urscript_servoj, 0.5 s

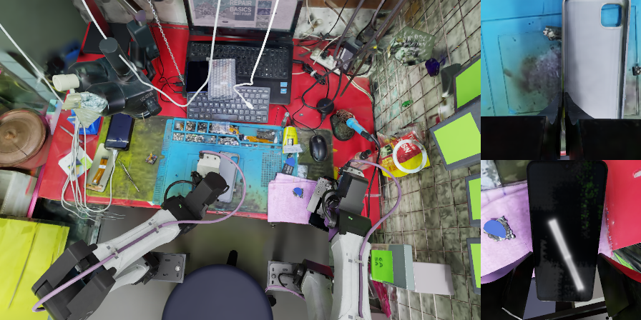R joints -13 61 35 -38 4 4, 207 -287 55, 41 -17 -89, -32 -95 4, 75. L joints -41 78 30 -4 -22 -28, 257 70 23, 69 -9 -72, -11 -99 2, 2. Camera 79 -26 885, 29 1 -96, 7 -100 1
servoj([-0.2289, 1.0606, 0.6128, -0.6627, 0.0715, 0.0692]) # right
rq_move(35) # right
servoj([-0.7174, 1.3626, 0.5313, -0.0666, -0.3924, -0.4814]) # left
rq_move(250) # left

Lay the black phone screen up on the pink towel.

servoj([-0.2901, 1.1342, 0.5210, -0.4512, -0.0490, -0.0936]) # right
rq_move(67) # right
servoj([-0.7153, 1.3339, 0.5555, -0.1258, -0.4375, -0.4872]) # left
rq_move(206) # left
